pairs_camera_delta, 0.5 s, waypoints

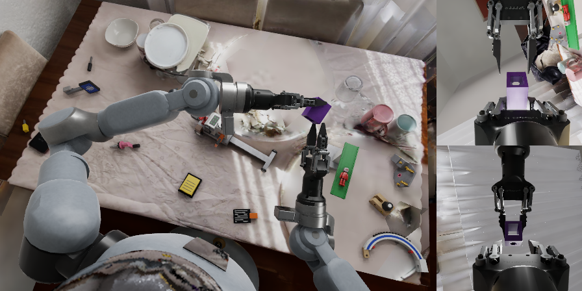R 245 -46 696, 5 -99 -11, 9 11 -99, 49. L 247 -102 693, 99 5 10, -9 -11 99, 34. Camera 1011, 0 -35 -94

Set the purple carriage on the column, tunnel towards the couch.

R: position x=-1 y=+25 z=+5 rotation rx=-0.4 ry=-0.3 rz=+0.2 grip=-1 | L: position x=-22 y=-7 z=+9 rotation rx=+2.2 ry=-6.8 rz=+0.8 grip=-34
